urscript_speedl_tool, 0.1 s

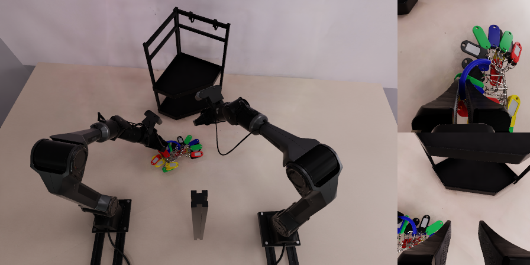R 38 738 506, -33 80 50, 87 4 50, 35. L -132 850 442, 56 81 14, 65 -33 -69, 8. Camera 911, 1 87 50, 100 -1 0

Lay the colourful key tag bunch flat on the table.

speedl(in_tool([0.203, 0.155, -0.010, -0.35, 0.37, 0.27]), a=5) # right
rq_move(149) # right
speedl(in_tool([-0.117, -0.181, -0.135, 0.43, 0.26, -0.65]), a=5) # left
rq_move(255) # left
